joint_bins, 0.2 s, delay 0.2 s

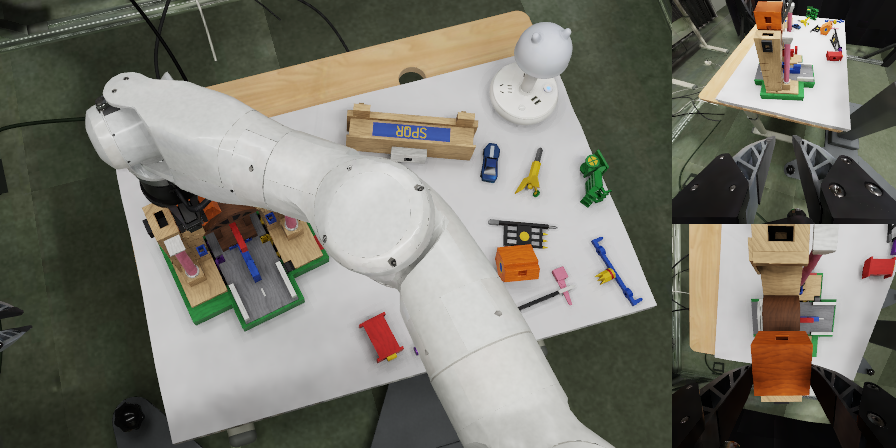R joints -4 -98 -23 -41 -153 -33 -69, 489 76 242, 0 1 -100, -98 -20 0, 55. L joints 61 -19 -44 -78 -26 -1 -65, 389 327 222, 15 -61 -78, -97 -24 0, 21. Camera 83 -37 1230, 31 -8 -95, -26 -96 0

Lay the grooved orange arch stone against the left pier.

125 126 127 132 128 130 129 48 128 128 128 128 128 128 128 70
